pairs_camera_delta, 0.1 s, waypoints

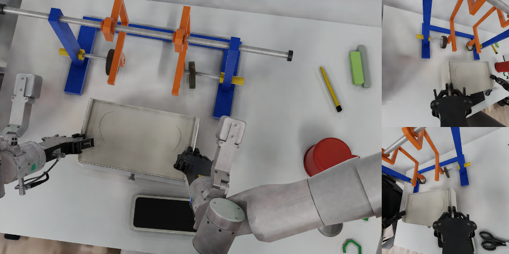R 4 54 1008, -15 -43 89, 92 26 29, 7. L -232 25 1013, 39 -20 90, 92 7 -38, 7. Camera 1100, 0 -26 -97

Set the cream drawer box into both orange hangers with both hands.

R: position x=-5 y=-13 z=-22 rotation rx=+0.3 ry=-1.0 rz=+0.4 grip=-7 | L: position x=+0 y=-11 z=-21 rotation rx=+0.6 ry=+0.2 rz=+0.1 grip=-7
